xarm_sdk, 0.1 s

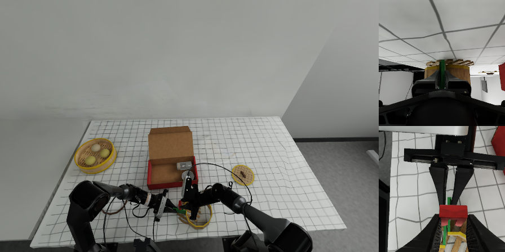R 163 -58 118, 8 66 -75, 99 -13 -1, 23. L 164 -16 38, -21 -84 -50, 97 -25 1, 9. Camera -94 -61 910, 68 -4 -73, -4 -100 2
right.set_servo_cartesian([163.0, -58.2, 117.8, -179.3, -41.6, 81.9])
right.set_gripper_position(197)
left.set_servo_cartesian([163.6, -16.2, 37.8, 179.3, 60.0, 75.1])
left.set_gripper_position(76)

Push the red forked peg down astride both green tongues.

right.set_servo_cartesian([161.0, -57.9, 113.9, -179.5, -41.6, 83.1])
right.set_gripper_position(45)
left.set_servo_cartesian([163.7, -16.3, 37.9, 179.2, 60.0, 75.0])
left.set_gripper_position(0)
